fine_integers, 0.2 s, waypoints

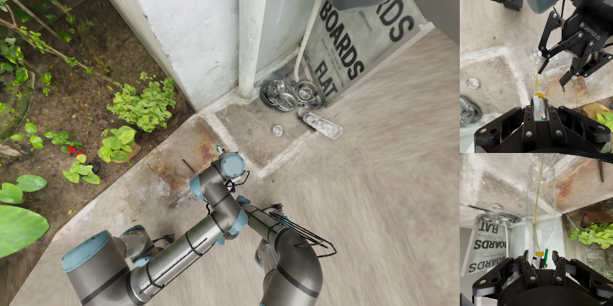R 351 -126 354, 91 -31 -26, 32 95 -1, 61. L 416 -150 384, 24 8 -97, -18 98 4, 24. Camera 286 -146 1196, 18 -5 -98, -26 -97 0
35102,-12603,35369,2977,18150,-2365,6127,41582,-15037,38427,-2533,28799,859,2382

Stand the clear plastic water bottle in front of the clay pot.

35123,-12566,35310,2990,18171,-2355,6056,41707,-14971,41537,-2404,28753,836,14
